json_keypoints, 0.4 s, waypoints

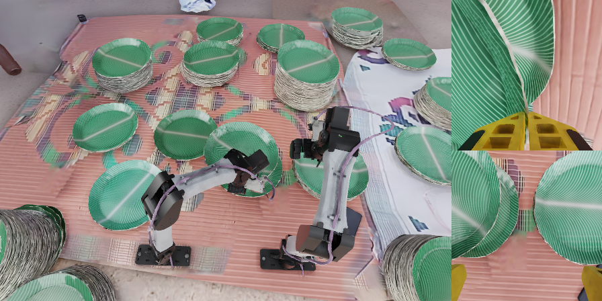R 285 -279 299, 46 1 -89, -2 -100 -2, 94. L 249 -38 129, 30 2 -95, -94 15 -30, 2. Camera -185 -5 982, 57 2 -82, 3 -100 0
{"right": {"points": [230.0, -279.7, 405.8, 286.2, -221.4, 300.4, 283.4, -335.7, 297.8]}, "left": {"points": [212.7, -40.3, 242.9, 239.0, -36.5, 125.4, 259.6, -39.7, 131.9]}}

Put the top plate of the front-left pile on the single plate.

{"right": {"points": [230.0, -279.6, 405.8, 286.1, -221.3, 300.4, 283.3, -335.7, 297.7]}, "left": {"points": [203.7, -59.4, 194.2, 229.7, -57.2, 76.7, 248.6, -60.3, 82.5]}}
